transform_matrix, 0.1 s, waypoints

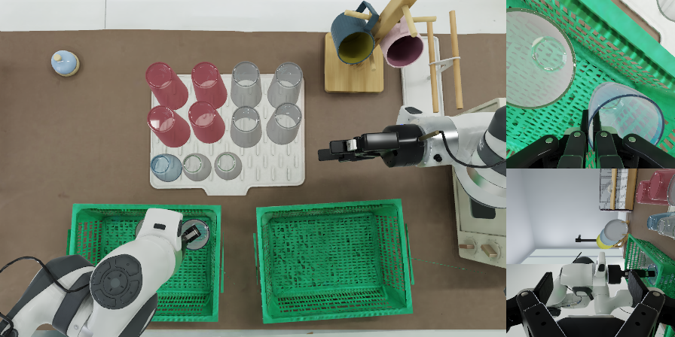R 544 -150 300, -8 100 0, 0 0 -100, 87. L 367 138 74, 5 -7 -100, 57 -82 8, 7. Camera 453 -16 879, 11 -2 -99, -1 -100 2
right matrix: 0.997 -0.001 -0.082 0.544 0.082 0.000 0.997 -0.150 -0.001 -1.000 0.000 0.300; gripper: 0.087
left matrix: 0.823 0.566 0.048 0.367 0.568 -0.820 -0.069 0.138 0.001 0.084 -0.996 0.074; gripper: 0.007

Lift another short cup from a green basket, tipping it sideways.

right matrix: 0.997 -0.002 -0.083 0.544 0.083 0.009 0.996 -0.150 -0.002 -1.000 0.009 0.300
left matrix: 0.823 0.566 0.047 0.371 0.568 -0.821 -0.060 0.136 0.005 0.077 -0.997 0.080; gripper: 0.000
